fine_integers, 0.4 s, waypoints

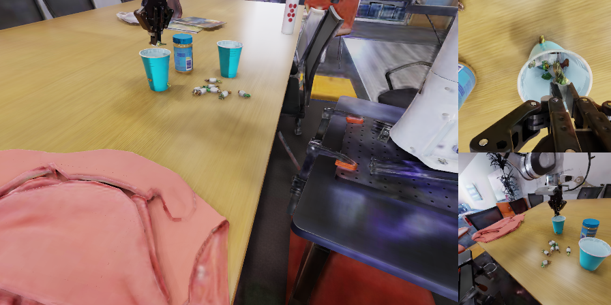R 737 -88 159, 9 0 -100, 15 99 2, 12. Camera 189 584 378, 31 -74 -60, -90 -43 5
73747,-8776,15906,2341,30451,144,1196

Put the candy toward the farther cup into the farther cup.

74888,-9002,15186,2503,30511,-180,4832
